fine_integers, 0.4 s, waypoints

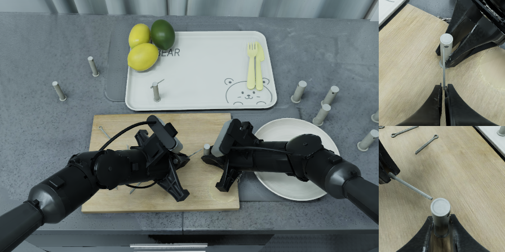R 327 -18 39, 29 73 -62, 94 -35 2, 13. L 296 37 76, 41 -57 -71, -81 -58 0, 2. Camera 5 11 705, 51 2 -86, 3 -100 -1
32663,-1812,3944,-20163,-14079,-9931,1257,29646,3713,7586,23383,-11999,9614,178

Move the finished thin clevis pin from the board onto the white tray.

32669,-1813,3944,-20178,-14077,-9931,0,29516,3521,7623,23392,-11997,9582,0
